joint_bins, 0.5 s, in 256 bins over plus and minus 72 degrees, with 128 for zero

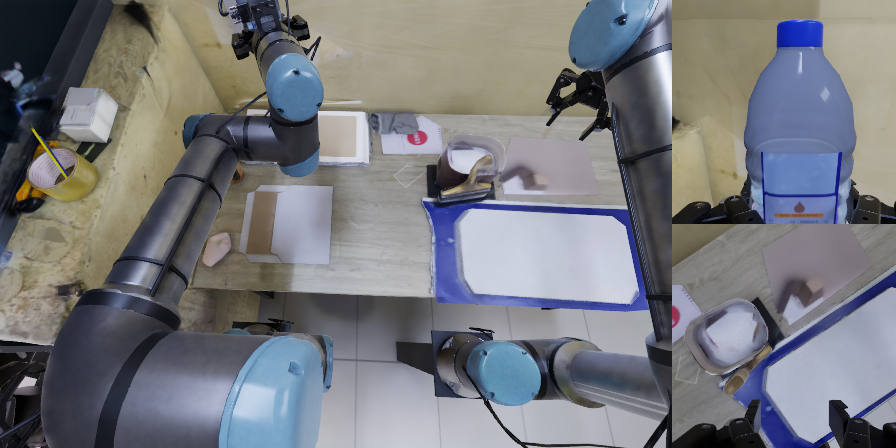R joints -86 -87 -83 -104 88 -141, 458 -381 386, -7 -3 -100, -56 -83 7, 60. L joints -91 -89 -111 -2 111 -190, 631 225 460, 87 34 -35, 37 -93 3, 68. Camera 51 46 894, 35 4 -94, 4 -100 -2

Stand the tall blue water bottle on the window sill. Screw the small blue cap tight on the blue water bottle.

128 128 128 128 128 128 175 143 122 149 113 130 127 82
